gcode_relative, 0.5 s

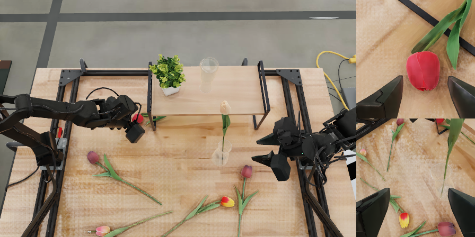R -48 -216 247, 11 77 -63, 86 -39 -33, 60. L 141 178 36, 36 -39 -85, -75 -67 -1, 45. Camera -300 10 1014, 42 0 -91, 0 -100 0

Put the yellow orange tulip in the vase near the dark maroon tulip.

T1 G91 G1 X-73.5 Y88.3 Z-12.2 A-29.4 B27.3 C-46.6 S60.2
T2 G91 G1 X-67.3 Y84.1 Z45.2 A12.6 B4.6 C-29.8 S46.1
